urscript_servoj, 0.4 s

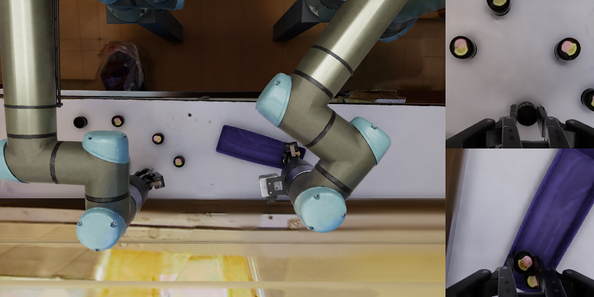R joints -126 -92 89 -87 -90 -136, -463 -152 34, 0 0 -100, 98 18 0, 29. L joints 267 -90 88 -89 -90 -12, -502 216 24, 0 0 -100, 17 -99 0, 29. Camera -253 1 848, -21 1 -98, 0 -100 -1
servoj([-2.2015, -1.6121, 1.5543, -1.5208, -1.5667, -2.3660]) # right
rq_move(171) # right
servoj([4.6586, -1.5656, 1.5367, -1.5558, -1.5785, -0.2115]) # left
rq_move(171) # left

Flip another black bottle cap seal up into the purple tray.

servoj([-2.2014, -1.6115, 1.5377, -1.5051, -1.5669, -2.3639]) # right
rq_move(116) # right
servoj([4.6584, -1.5651, 1.5239, -1.5431, -1.5780, -0.2154]) # left
rq_move(255) # left
